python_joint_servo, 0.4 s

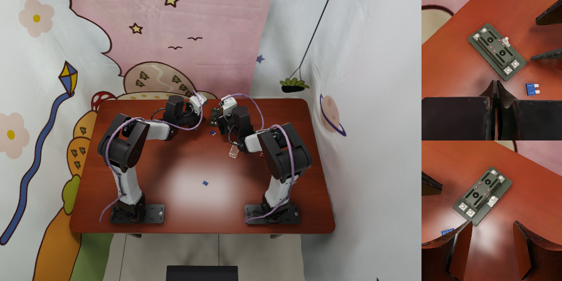R joints 22 100 36 37 -5 -7, 392 -82 47, 79 41 -45, 49 -87 6, 54. L joints -23 109 49 28 26 12, 399 9 48, 54 -71 -46, -78 -63 4, 0. Camera -179 -43 970, 46 2 -89, 1 -100 -2
right.servo_j([0.381, 1.738, 0.620, 0.650, -0.093, -0.114])
right.gripper.move(0.054)
left.servo_j([-0.399, 1.896, 0.863, 0.497, 0.455, 0.207])
left.gripper.move(0.000)

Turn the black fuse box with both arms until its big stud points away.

right.servo_j([0.564, 1.773, 0.636, 0.729, 0.410, 0.126])
left.servo_j([-0.312, 2.015, 1.172, 0.070, 0.838, 0.514])
